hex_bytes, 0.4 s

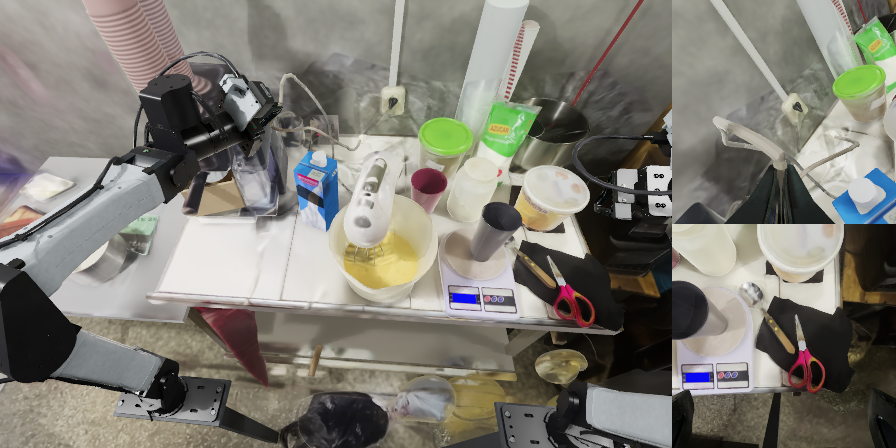R 434 418 321, 5 89 46, 99 0 -11, 98. L -132 373 539, 70 15 70, 56 51 -66, 6. Camera 732, -4 81 59, 100 5 0

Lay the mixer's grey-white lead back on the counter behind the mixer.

8008008008008008000008028067FC7FB8047FBFFF
